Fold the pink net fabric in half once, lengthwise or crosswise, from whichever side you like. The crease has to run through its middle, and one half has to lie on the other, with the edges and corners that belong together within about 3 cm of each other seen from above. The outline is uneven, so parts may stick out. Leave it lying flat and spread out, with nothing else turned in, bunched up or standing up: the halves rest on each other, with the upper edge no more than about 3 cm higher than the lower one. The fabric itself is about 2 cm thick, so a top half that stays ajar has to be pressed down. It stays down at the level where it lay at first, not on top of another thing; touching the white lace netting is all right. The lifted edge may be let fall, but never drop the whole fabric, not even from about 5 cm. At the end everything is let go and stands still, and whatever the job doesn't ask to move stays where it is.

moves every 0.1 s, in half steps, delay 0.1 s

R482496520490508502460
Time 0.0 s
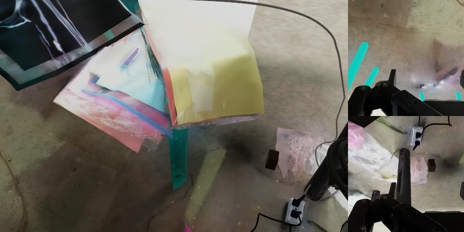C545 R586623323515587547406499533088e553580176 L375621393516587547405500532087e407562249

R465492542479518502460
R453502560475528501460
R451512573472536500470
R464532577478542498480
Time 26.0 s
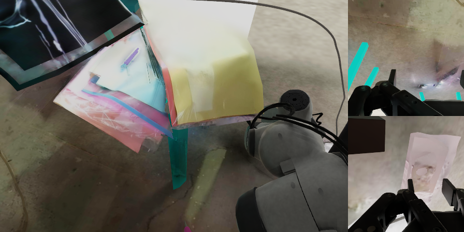C545 R609700422536585537515455588045e548597300 L375621393516587547405500532087e407562249

hold
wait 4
R498510505498504501500
R499520509494506500500
R499528513492506501500
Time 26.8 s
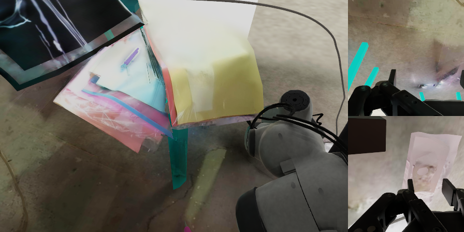C545 R609701422536586536517456588045e548597300 L375621393516587547405500532087e407562249

R500530517490506502500
R504528522491504499500
R507528523493504498500
R507530523495502498500
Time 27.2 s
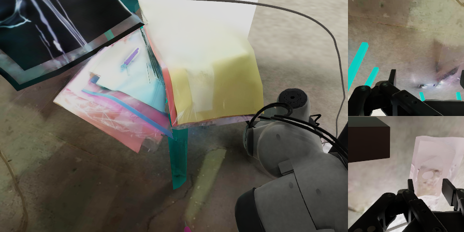C545 R608703422536588532520459589045e548598301 L375621393516587547405500532087e407562249

R506530521
R505530519
R505528517
R505522517
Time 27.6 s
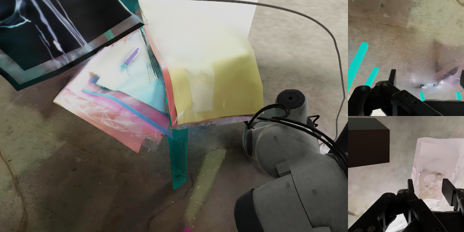C545 R608706422536588532520460589045e548600302 L375621393516587547405500532087e407562249

R505518517
R505514517
R504512516
R503510514
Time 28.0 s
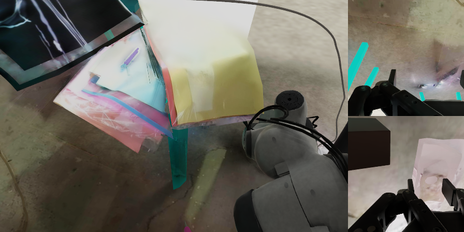C545 R609707423537588531519460590045e548602303 L375621393516587547405500532087e407562249

R501508513
R499504509
R498500505
hold
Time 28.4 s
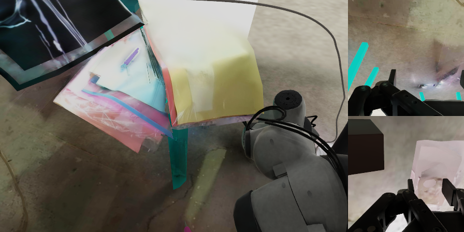C545 R609708425537588531519460590045e549604304 L375621393516587547405500532087e407562249

R499496498
R500496496
R502496495
R502496495
